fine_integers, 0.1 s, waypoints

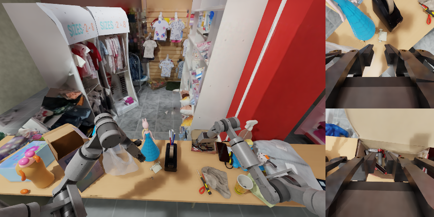R 728 -276 51, 43 1 -90, 4 -100 1, 19. L 522 116 196, 25 -23 -94, -71 -71 -1, 26. Base. Camera 101 1 814, 81 0 -58, 0 -100 0
72785,-27591,5069,-30605,-637,-6983,1943,52193,11585,19637,27527,-11468,4880,2585,0,0,0

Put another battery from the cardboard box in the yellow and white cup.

73014,-27670,4730,-30485,-787,-7093,2026,52246,11562,19596,27540,-11445,4867,2832,-6,-1,8
